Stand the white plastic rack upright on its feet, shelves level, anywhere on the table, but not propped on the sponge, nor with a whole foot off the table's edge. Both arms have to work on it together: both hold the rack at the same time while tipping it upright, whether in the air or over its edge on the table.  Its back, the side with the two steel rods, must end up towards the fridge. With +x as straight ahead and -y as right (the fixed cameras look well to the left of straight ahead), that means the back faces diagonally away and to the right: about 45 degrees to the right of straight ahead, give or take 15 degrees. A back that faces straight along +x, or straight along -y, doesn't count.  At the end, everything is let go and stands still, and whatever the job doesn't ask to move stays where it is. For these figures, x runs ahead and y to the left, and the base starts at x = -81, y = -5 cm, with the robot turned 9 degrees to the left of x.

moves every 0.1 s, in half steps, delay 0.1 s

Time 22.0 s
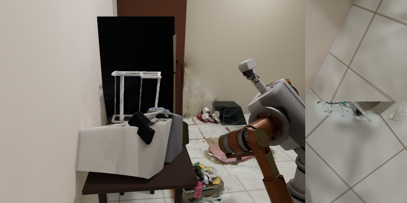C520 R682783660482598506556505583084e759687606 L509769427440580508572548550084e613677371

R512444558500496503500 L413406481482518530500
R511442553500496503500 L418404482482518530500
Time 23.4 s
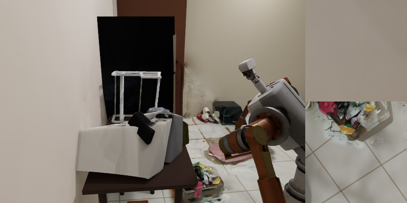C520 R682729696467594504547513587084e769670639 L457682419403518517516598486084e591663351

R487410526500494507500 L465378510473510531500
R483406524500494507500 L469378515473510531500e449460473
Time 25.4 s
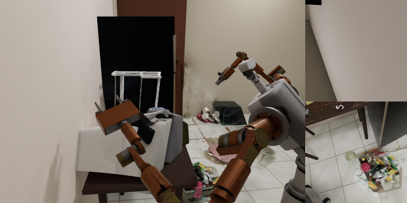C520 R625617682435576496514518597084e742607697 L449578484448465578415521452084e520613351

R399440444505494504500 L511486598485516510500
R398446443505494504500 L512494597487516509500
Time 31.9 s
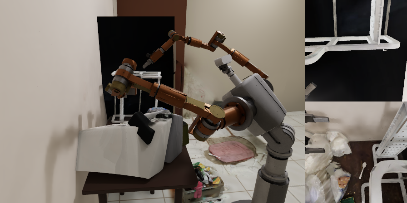C520 R485575642425566495500508600084e614543680 L456606620500515599400496501084e473546481

B517492499
B517492498
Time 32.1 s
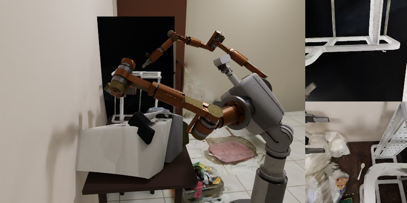C520 R484575643425566495500508600084e613543682 L455606621500515599400496501084e472546483

B517493498
B517493498
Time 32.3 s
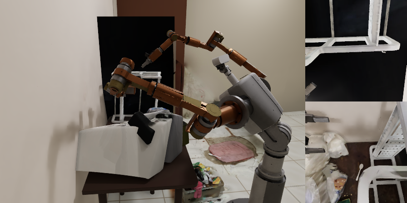C520 R482575646425566495500508600084e612543685 L453606624500515599400496501084e470546486

B518493498
B518492498
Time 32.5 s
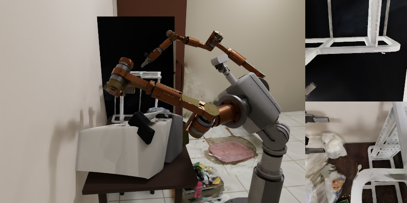C520 R481575649425566495500508600084e611543687 L452606627500515599400496501084e469546488

B518492499
B517492499
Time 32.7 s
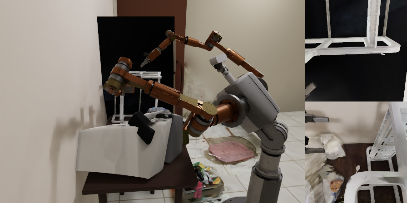C520 R480575651425566495500508600084e610543689 L451606629501515599400496501084e467546491

B517492498
B517493498
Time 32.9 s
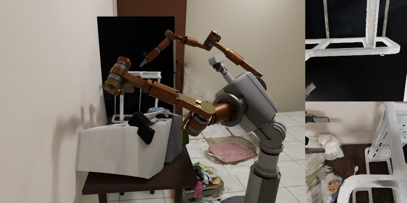C520 R479575653425566495500508600084e609543691 L450606631501515599400496501084e466546493

B517493498
B517493498
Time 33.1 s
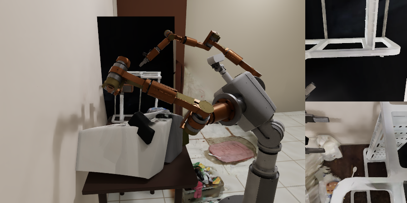C520 R478575656425566495501508600084e608543693 L449606634501515599400496502084e465546496

B517492498
B517492498
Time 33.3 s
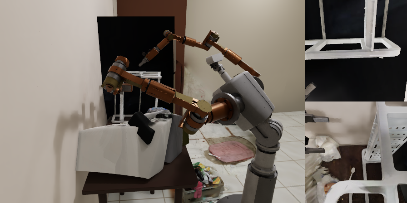C520 R477575657425566496501508600084e607543695 L448606636501515599400496502084e464546497

B517492498
B513494499
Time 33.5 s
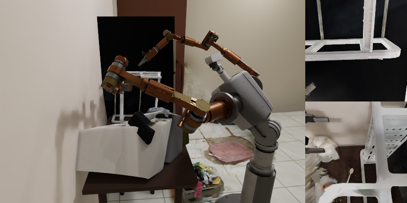C520 R476575660425566496501508600084e606543697 L447606639501515599400496502084e462546500

B508496499
hold
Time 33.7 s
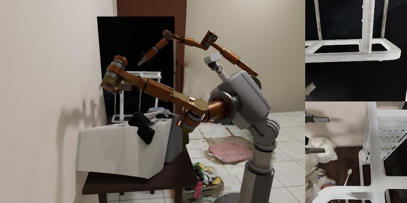C520 R475575662425566496501508600084e605543699 L446606641501515599400496502084e461546502

hold
hold
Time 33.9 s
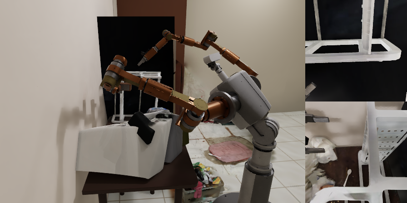C520 R475575663425566496501508600084e605543700 L446606642501515599400496502084e461546503

hold
R492506503501498502500 L494518512504500499500
R485516507 L487538523509500498500
R477528510 L481560535512502499500
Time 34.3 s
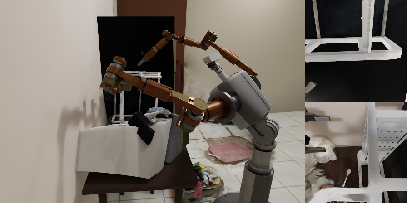C520 R475576663425566496501507600084e605544700 L446606643502512599400496502084e460547504

R471534512 L477572543513502500500
R465540514 L483576546510500500500
